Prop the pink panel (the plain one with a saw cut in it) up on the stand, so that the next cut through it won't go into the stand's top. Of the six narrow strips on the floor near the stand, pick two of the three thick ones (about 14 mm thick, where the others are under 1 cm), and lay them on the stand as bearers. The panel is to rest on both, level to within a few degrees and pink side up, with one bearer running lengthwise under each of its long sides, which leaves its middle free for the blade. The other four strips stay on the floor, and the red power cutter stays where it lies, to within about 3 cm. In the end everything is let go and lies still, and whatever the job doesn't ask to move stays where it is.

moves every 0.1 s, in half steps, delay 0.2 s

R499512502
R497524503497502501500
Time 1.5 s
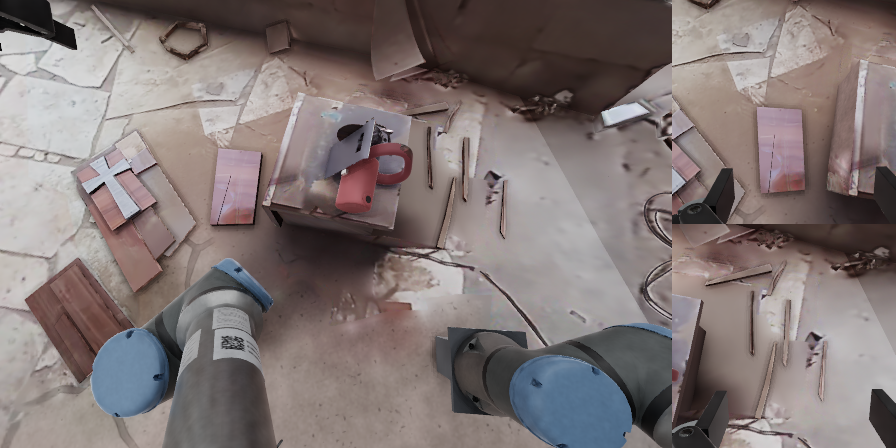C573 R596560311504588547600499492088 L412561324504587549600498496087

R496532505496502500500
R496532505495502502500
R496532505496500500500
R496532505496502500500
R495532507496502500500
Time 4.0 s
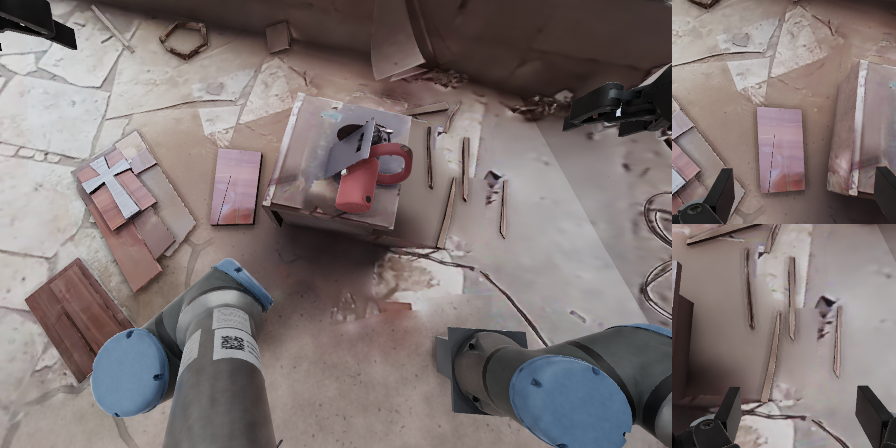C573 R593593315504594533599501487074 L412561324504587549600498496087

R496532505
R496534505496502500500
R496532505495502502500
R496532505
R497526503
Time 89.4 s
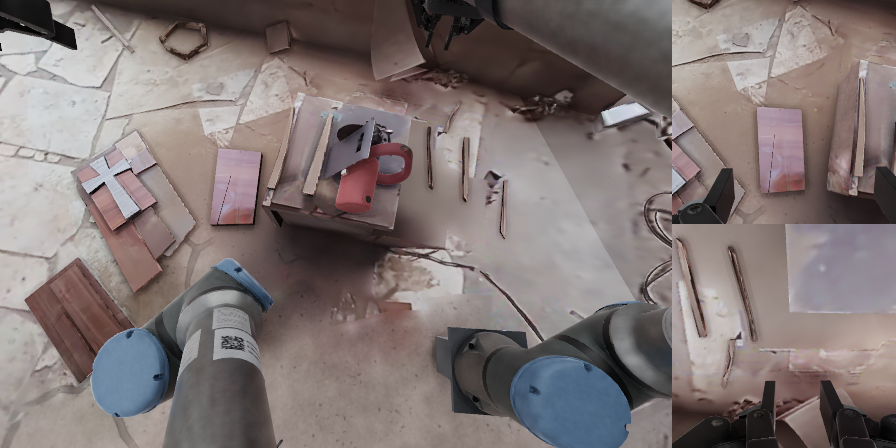C573 R547606374505599513403501524030 L412561324504587549600498496087

R526490495
R523492496
R523492496
R521492495
R519492495
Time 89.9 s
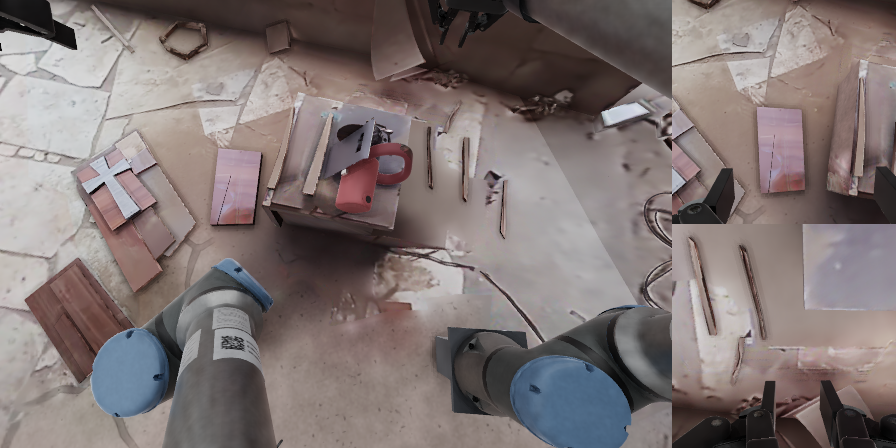C573 R553604373505599513403501524030 L412561324504587549600498496087

R519494496
R517494496
R517494496
R515494495
R514494497
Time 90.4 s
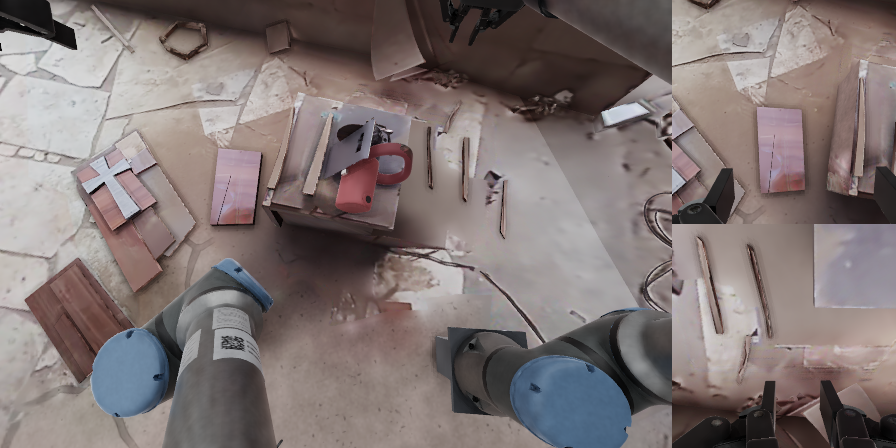C573 R556603373505599513403501524030 L412561324504587549600498496087

R510496497
R510496497
R510494497
R510496497
R508496497
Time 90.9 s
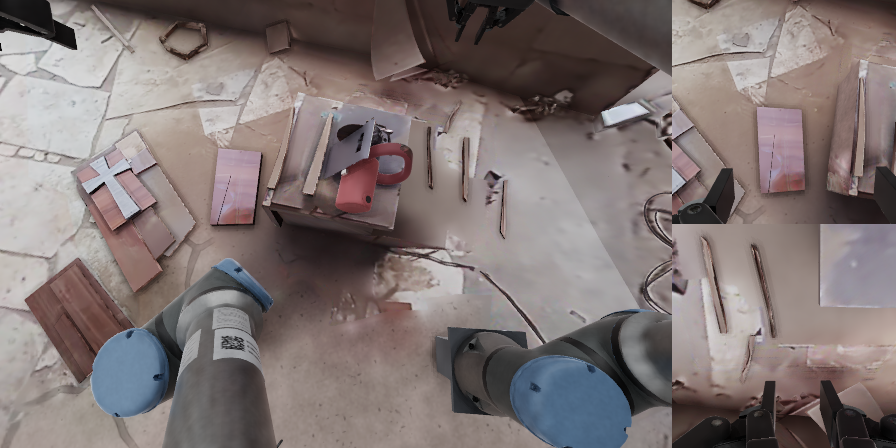C573 R559602372505599513403501524030 L412561324504587549600498496087

R508496497
R508496497
R507498498
R507498498
R507498498
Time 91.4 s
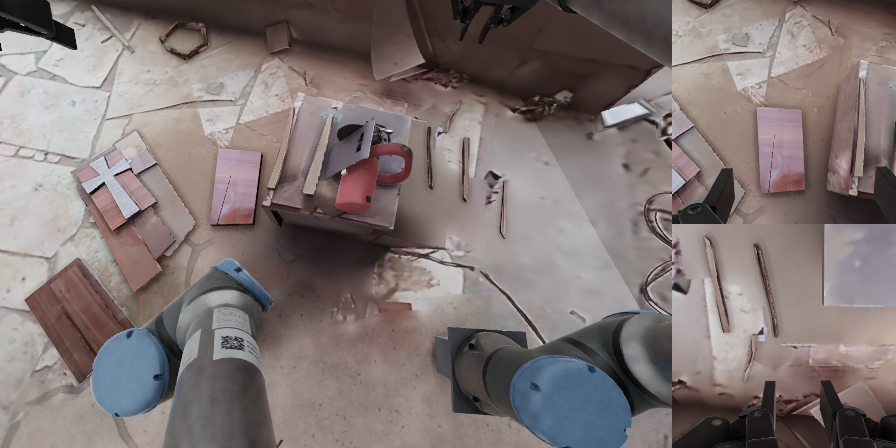C573 R560601372505599513403501524030 L412561324504587549600498496087

R508496497
R508496497
R508496497
R507498498
R505498498
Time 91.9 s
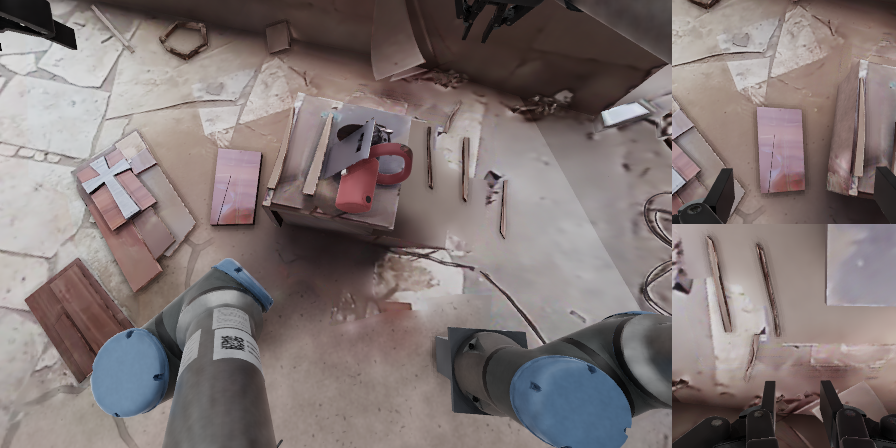C573 R561601372505599513403501524030 L412561324504587549600498496087

R505498498
R503498497
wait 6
L497502501
L493508506499506502500
L486518514496514505500
L478532524493522508500
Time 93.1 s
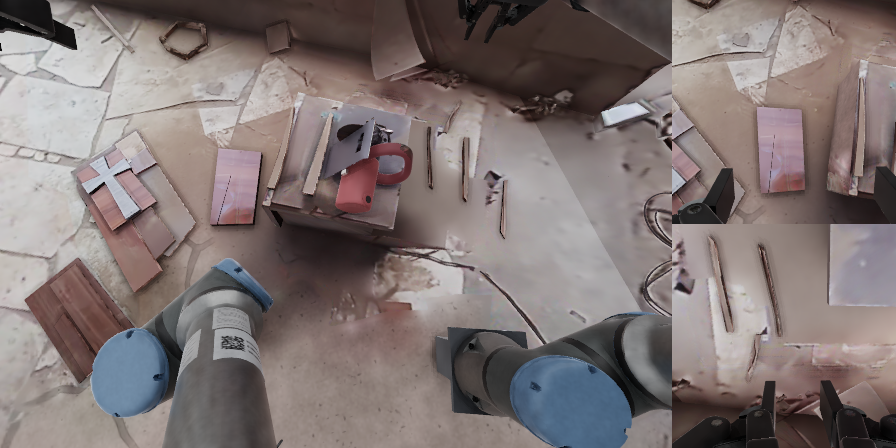C573 R562600371504599513403501524030 L412561324504587549600498496087

L469542529492528510500
L464550533491534512500
L460560536489540513500
L459572540488546515500
L457580543488550515500
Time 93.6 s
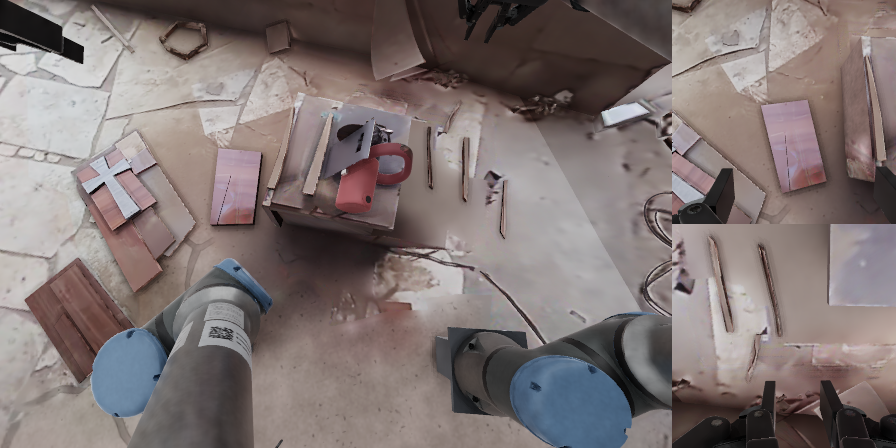C573 R562600371504599513403501524030 L406569330507590543597504475087

L457590543489554513500
L460598542487558510500
L462604541487562510500
L465610540489562511500
L467614536490562509500
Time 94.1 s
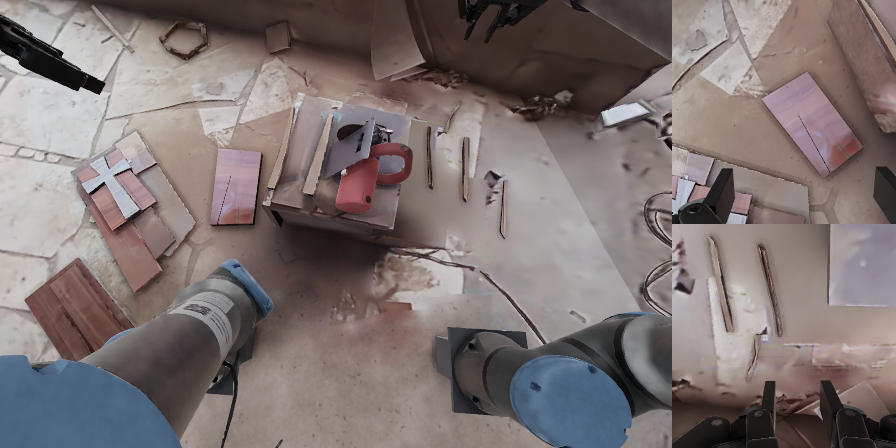C573 R562600371504599513403501524030 L396589340513595529577509437087

L471618530492562505500
L477618525490562503500
L481614521493560502500
L485612516493558502500
L489606513494554500500
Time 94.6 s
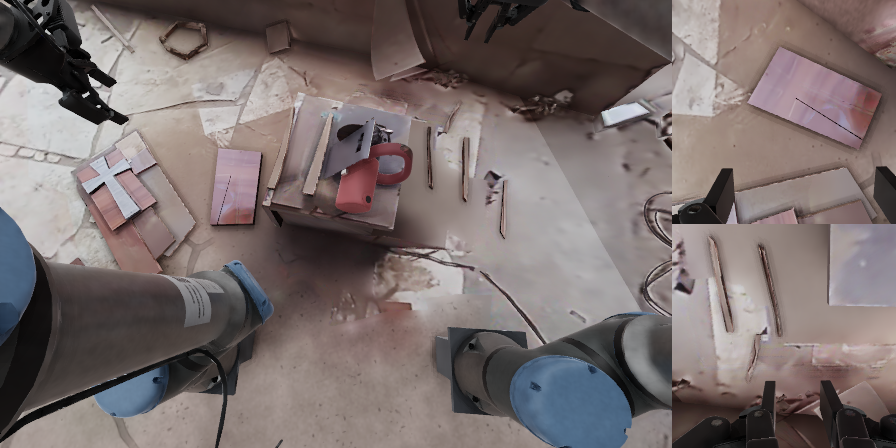C573 R562600371504599513403501524030 L389615347519597514538506408087

L495600509494550498500
L496588505495544496500
L497574503497538497500
L499562502497530497500
L499546502498522499500
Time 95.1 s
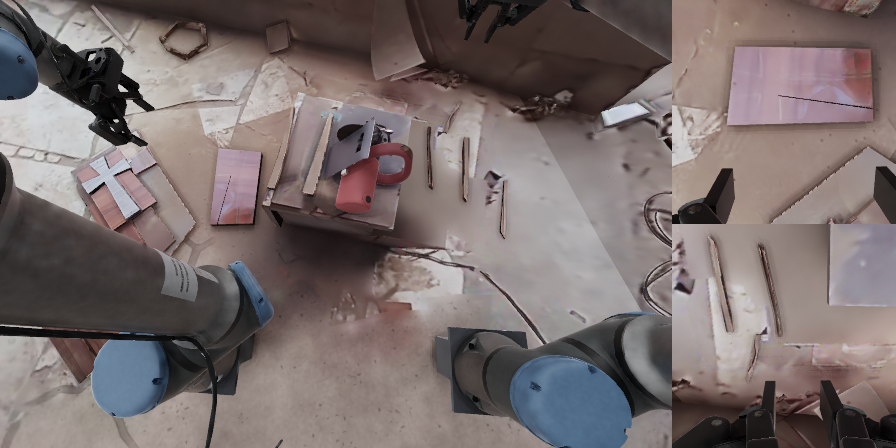C573 R562600371504599513403501524030 L387638349523597502498502400087

L500528500498514499500
L500512500500506500500
L500504500
hold
hold
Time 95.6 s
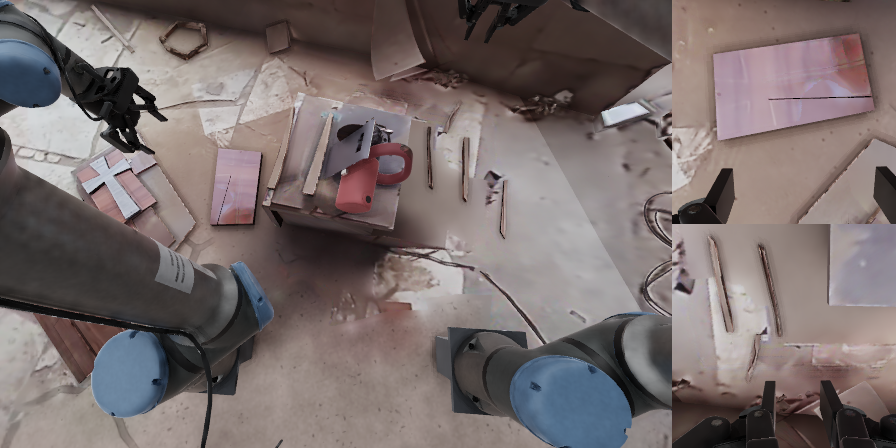C573 R562600371504599513403501524030 L387645349524597497485501401087

hold
L497514501
L493550502500496500500
L489600502500492500500
L488642498500488500500
L492666488500484500500
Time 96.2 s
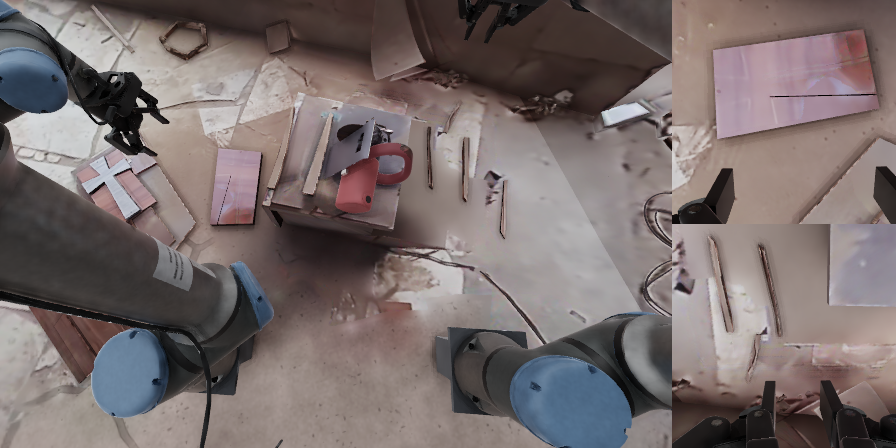C573 R562600371504599513403501524030 L386651350524597498486501401087

L501674477498484499500
L509666467498484499500
L515644463498486499500
L516610465500488500500
L512568475500492500500
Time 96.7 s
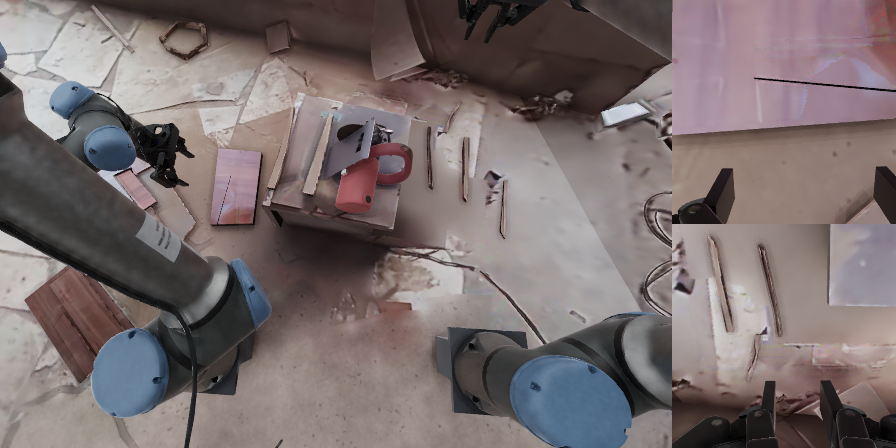C573 R562600371504599513403501524030 L386687346524597500498501400087

L507530488
L501508496
hold
hold
hold
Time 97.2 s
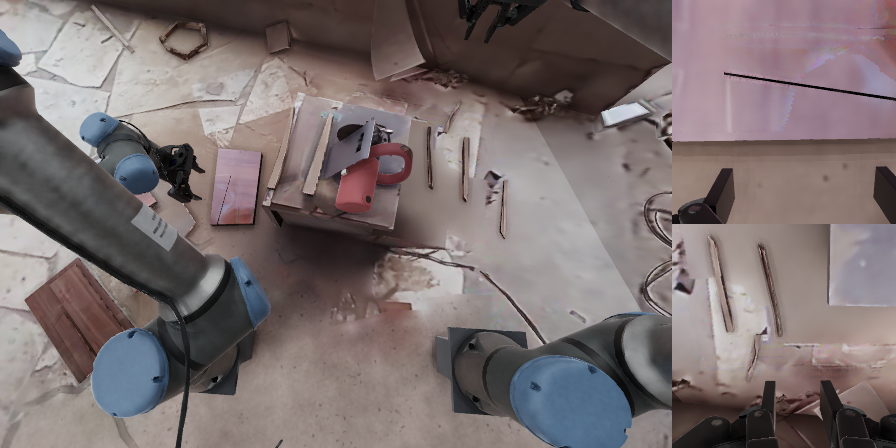C573 R562600371504599513403501524030 L388699342524597502502501400087

hold
L500512500
L500524500
L500520500
L500520500500500500493
L500524500500500500493
L500530500500500500493
L499526502
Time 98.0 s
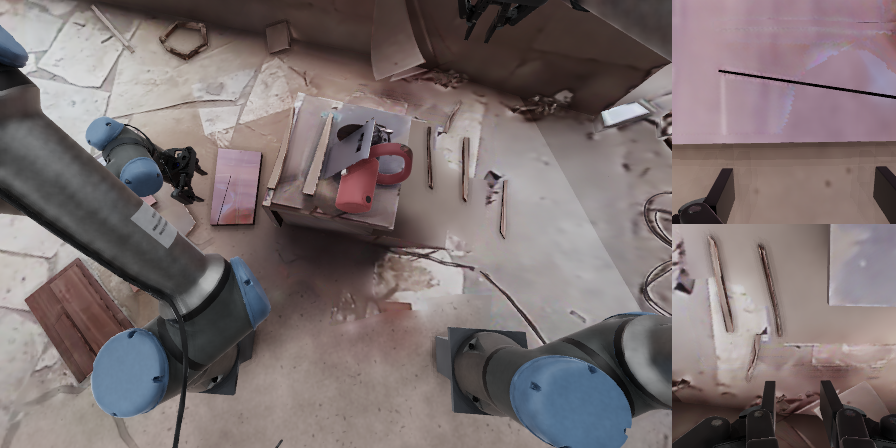C573 R562600371504599513403501524030 L388703342524597501502501400083

L499524502
L499522502
L506518500
L511514500
L521508502
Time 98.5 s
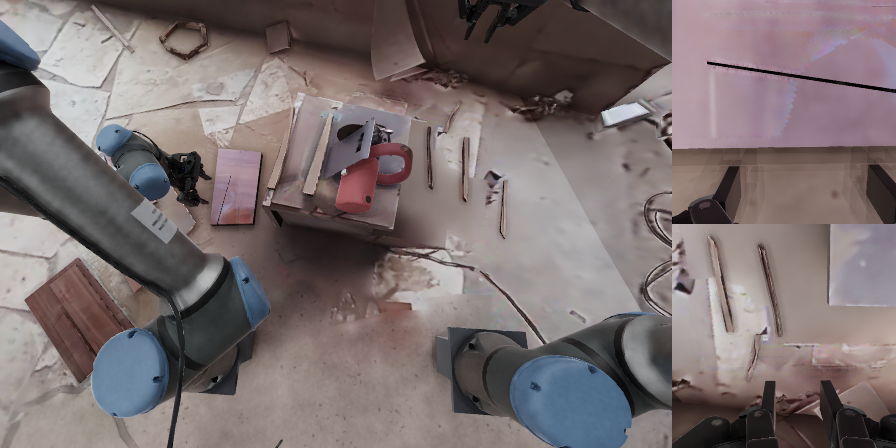C573 R562600371504599513403501524030 L388709342524597501502501400080

L525504501
L530500505500504500500
L531500510500508500500
L524500511500508500500
L524500511500508500500
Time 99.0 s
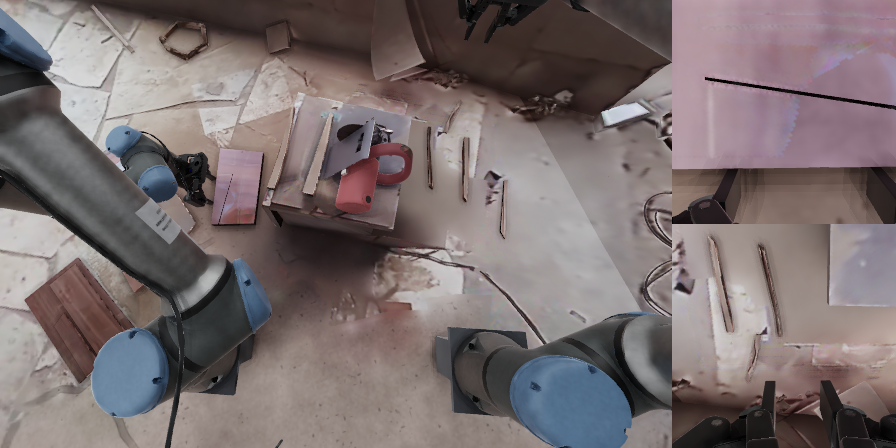C573 R562600371504599513403501524030 L392710342524597501501501400080

L525500512500508500500
L524500511500506500500
L522502511500506500500
L522502511500506500500
L524502511500508500500
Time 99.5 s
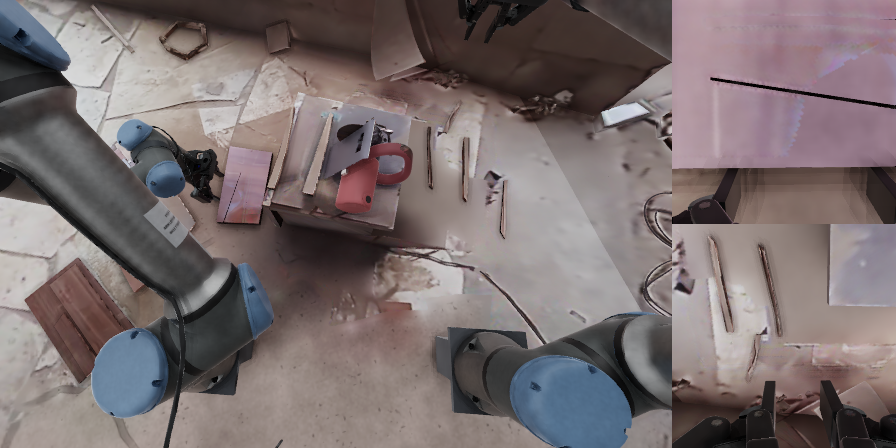C573 R562600371504599513403501524030 L398710345524597500496501400080

L522500511500506500500
L521500508500506500500
L521500508500506500500
L517500507
L517502507500504500500
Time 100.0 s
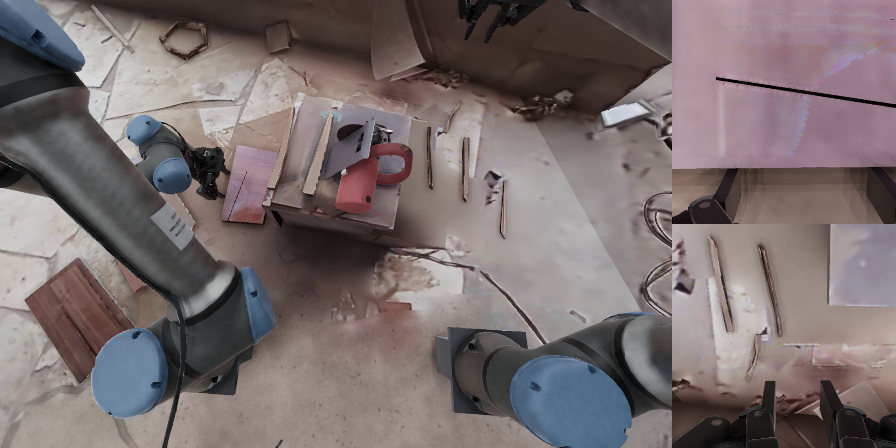C573 R562600371504599513403501524030 L402711347524597499491501400080

L515502506500504500500
L514500508
L510500506500504500500
L511500504
L509500504500504500500
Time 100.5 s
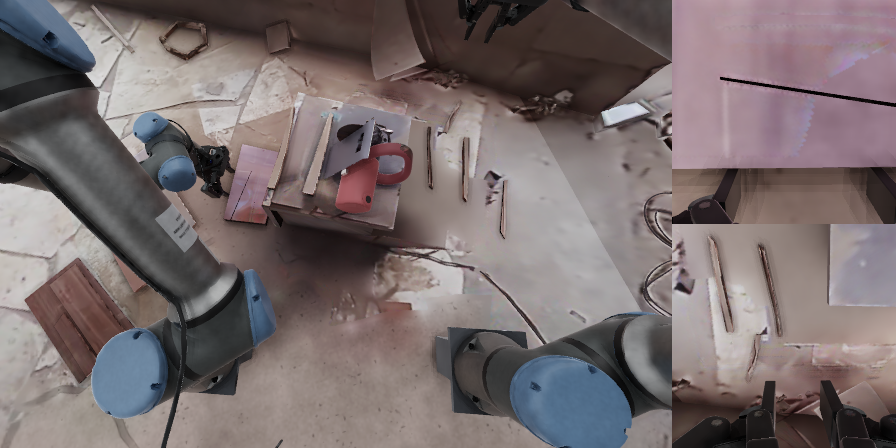C573 R562600371504599513403501524030 L406711349524597498488501401080

L509500504
L507500503
L507500503500502500500
L507500503
L507500503500504500500
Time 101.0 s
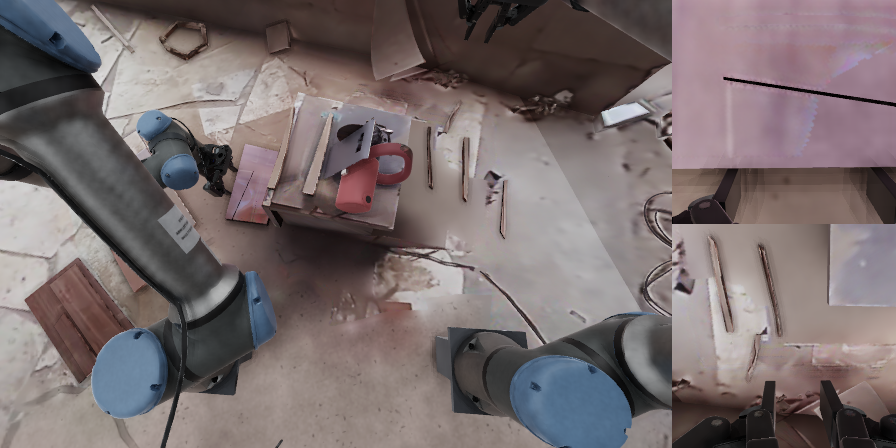C573 R562600371504599513403501524030 L407711350524597498486501401080

L506502502
L506502502
L506500502
L507500503
L506500502500502500500
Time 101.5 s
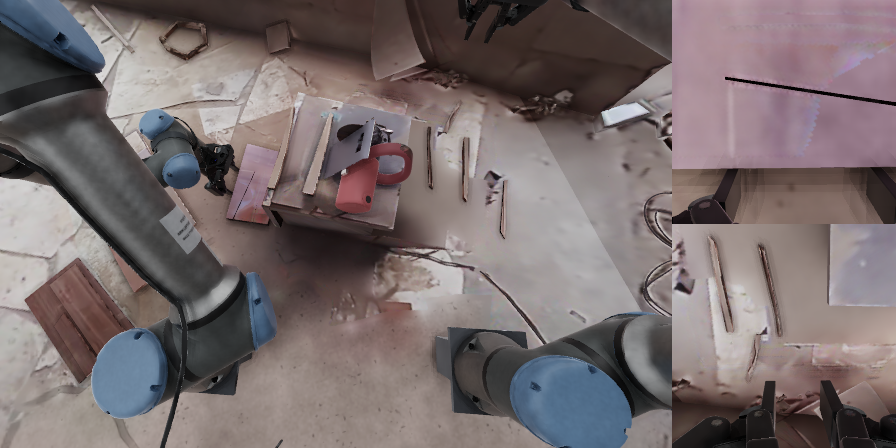C573 R562600371504599513403501524030 L409711350524597497485501401080

L506500502
L506500502
L507500503
L507500503500502500500
L506500502
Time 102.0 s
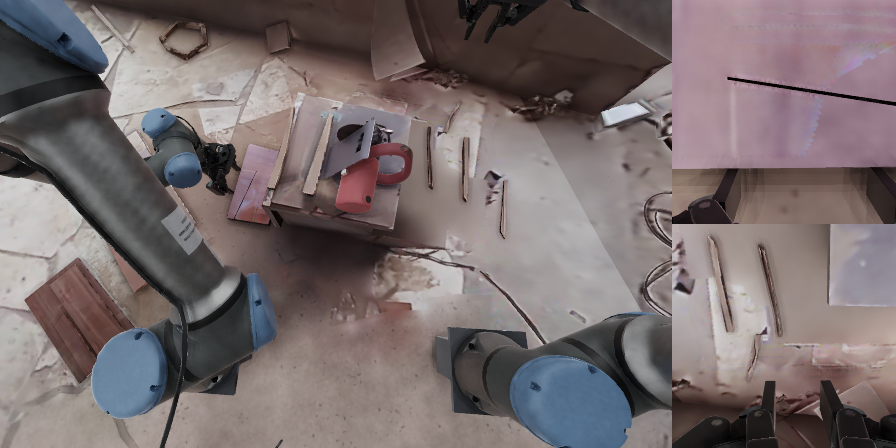C573 R562600371504599513403501524030 L410711351524597497484501401080

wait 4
L503500499
L503500499
L505500498
L505500498
L507500498
L504500500
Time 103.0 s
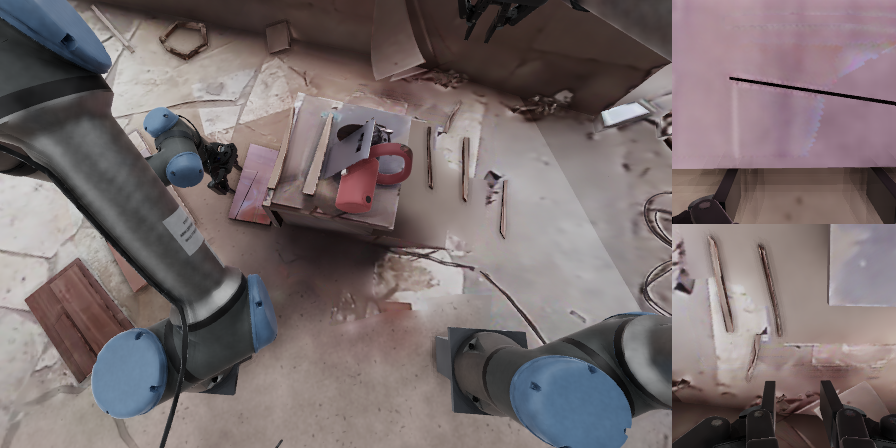C573 R562600371504599513403501524030 L411711351524597497483501401080

L504500500
L505500498
L505500498
L507500498
L506498500
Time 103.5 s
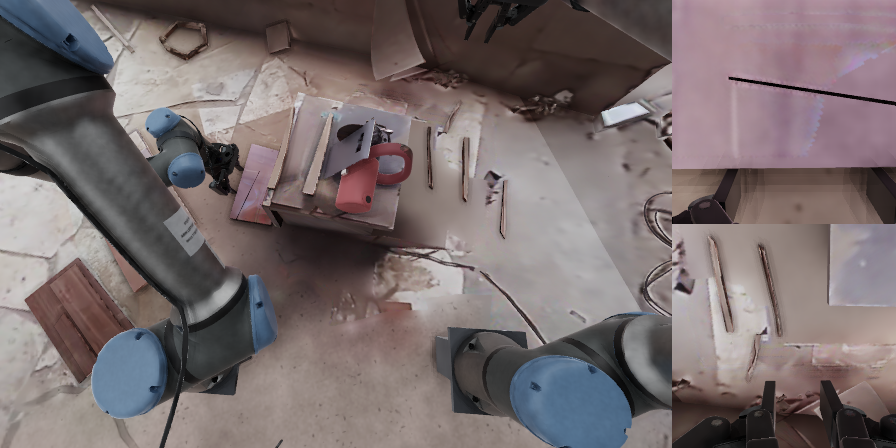C573 R562600371504599513403501524030 L412711351524597497483501401080

L506498500
L504498500
L504498500
L504498500
L504498500
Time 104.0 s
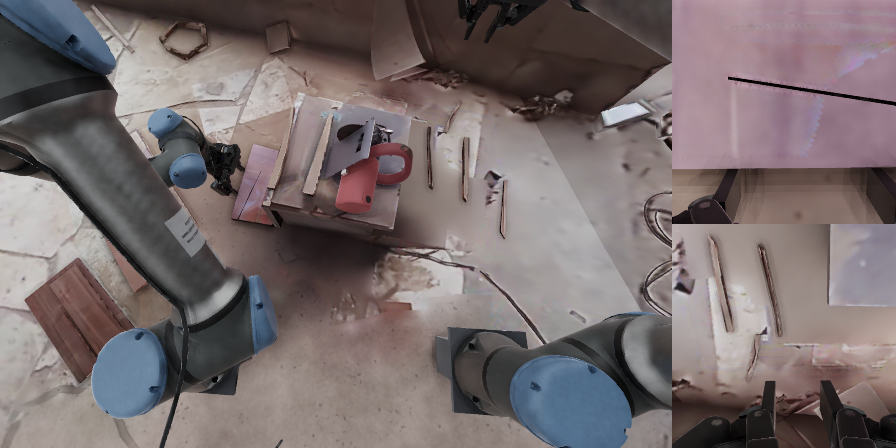C573 R562600371504599513403501524030 L413711350524597497483501401080

L506498500
L506498500
L504498500
L507498498
L500500500
